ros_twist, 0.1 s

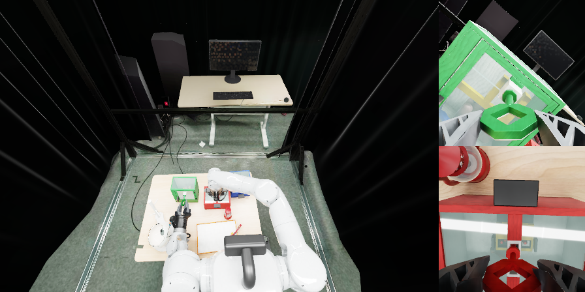R 462 83 148, 7 -2 -100, 1 100 -2, 42. L 405 291 167, 100 -4 -1, -3 -76 65, 42. Camera -57 72 1274, 64 -1 -77, -3 -100 -1

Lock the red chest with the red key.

right_twist: {linear: {x: 0.000, y: 0.000, z: 0.000}, angular: {x: 0.00, y: 0.00, z: 0.00}}
right_gripper: {position: 0.000}
left_twist: {linear: {x: 0.000, y: 0.000, z: 0.000}, angular: {x: 0.00, y: 0.00, z: 0.00}}
left_gripper: {position: 0.000}
